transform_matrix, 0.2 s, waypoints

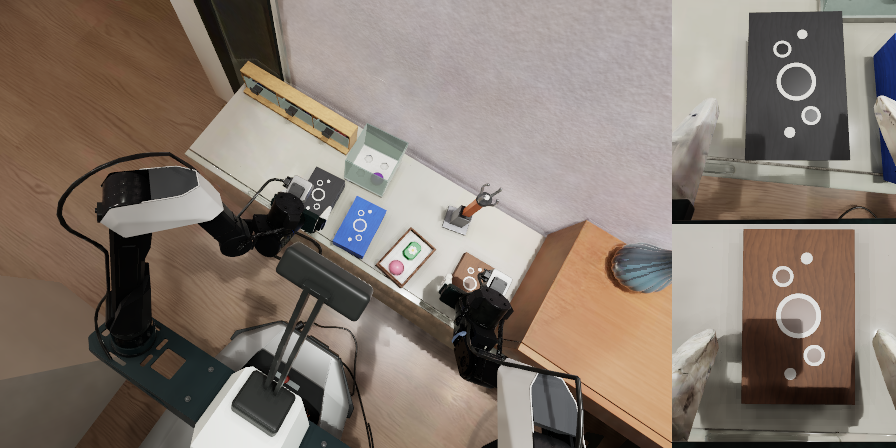R 409 -280 54, 65 -2 -76, -4 -100 0, 101. L 396 154 102, 76 3 -65, 4 -100 0, 100. Camera 203 -33 888, 22 13 -97, 50 -87 0
right matrix: 0.760 -0.036 0.649 0.409 -0.028 -0.999 -0.022 -0.280 0.650 -0.002 -0.760 0.054; gripper: 0.101
left matrix: 0.648 0.036 0.760 0.396 0.023 -0.999 0.027 0.154 0.761 0.000 -0.649 0.102; gripper: 0.100

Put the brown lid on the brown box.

right matrix: 0.764 -0.036 0.644 0.410 -0.032 -0.999 -0.018 -0.281 0.644 -0.007 -0.765 0.045
left matrix: 0.645 0.037 0.764 0.396 0.030 -0.999 0.023 0.154 0.764 0.008 -0.645 0.103; gripper: 0.101
